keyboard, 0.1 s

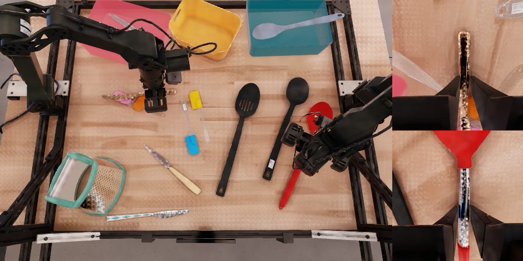R 324 819 159, 1 100 1, 87 -1 -49, 13. L -121 815 348, -1 100 -1, 12 0 -99, 12. Camera 831, 0 96 27, 100 0 0

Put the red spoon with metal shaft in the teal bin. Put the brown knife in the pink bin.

R> x13 L> x12
